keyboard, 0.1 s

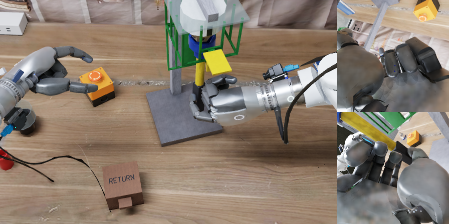R 57 671 565, -61 21 77, 79 3 62, 19, tips -45 -145 237, -46 -176 237, -11 -127 172, 11 -127 167, 23 -134 139. L -179 610 557, 68 71 17, -25 0 97, 67, tips -81 127 220, -82 209 221, -32 148 128, -13 150 125, 2 166 111. Camera 892, -2 80 61, 100 2 0

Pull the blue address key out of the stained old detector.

R> a1 r6 x19 L> z3
